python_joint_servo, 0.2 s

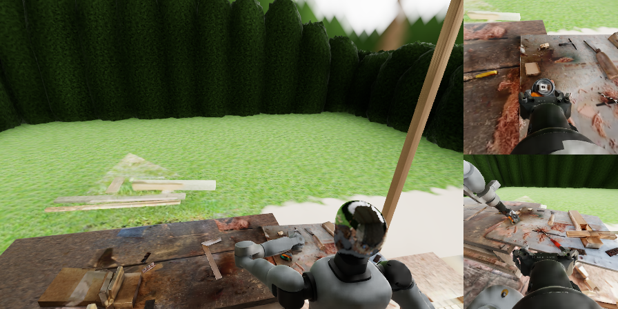R joints -122 72 70 135 21 -32 -37, 295 -331 127, 77 24 -59, 28 -96 -3, 102. L joints 2 -66 60 -92 -123 17 -69, 545 -18 42, 49 -7 -87, -14 -99 0, 77. Camera -537 530 1299, 91 -14 -39, -15 -99 0
right.servo_j([-2.125, 1.257, 1.223, 2.352, 0.366, -0.560, -0.651])
right.gripper.move(0.102)
left.servo_j([0.032, -1.153, 1.054, -1.614, -2.151, 0.296, -1.210])
left.gripper.move(0.077)

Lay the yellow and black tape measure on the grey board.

left.servo_j([0.034, -1.155, 1.055, -1.609, -2.152, 0.295, -1.209])
left.gripper.move(0.035)
